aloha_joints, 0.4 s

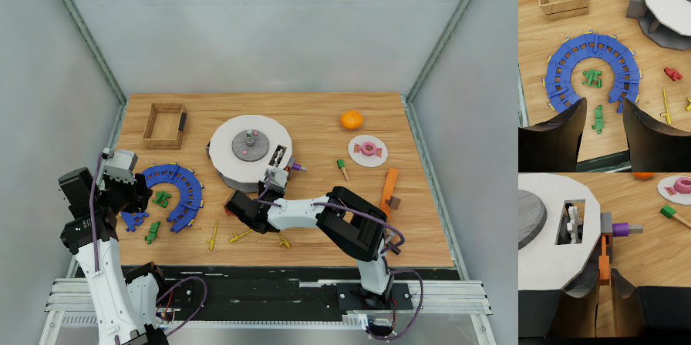R joints 61 112 65 -16 80 65, 321 -46 83, 90 -40 -16, -41 -91 -2, 12. L joints 27 41 50 -48 33 25, 224 328 216, 82 -19 -54, -23 -97 -1, 43. Camera -142 -3 941, 50 2 -86, 2 -100 -2
[0.463, 0.717, 0.873, -0.841, 0.576, 0.436, 0.49, 1.069, 1.962, 1.132, -0.272, 1.401, 1.140, 0.13]

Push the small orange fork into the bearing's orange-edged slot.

[0.463, 0.717, 0.873, -0.841, 0.576, 0.436, 0.50, 1.070, 1.950, 1.101, -0.241, 1.393, 1.107, 0.00]
